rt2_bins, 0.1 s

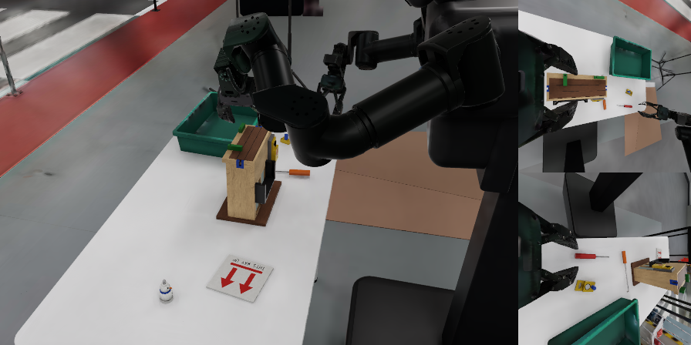R 325 -435 66, 10 64 -77, 99 -15 0, 46. L 473 11 258, 1 -48 -88, -100 -2 0, 66. Camera 152 1109 837, 21 -82 -54, -97 -25 0

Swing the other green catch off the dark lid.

0 128 128 128 128 128 128 131 130 129 125 126 128 128 140
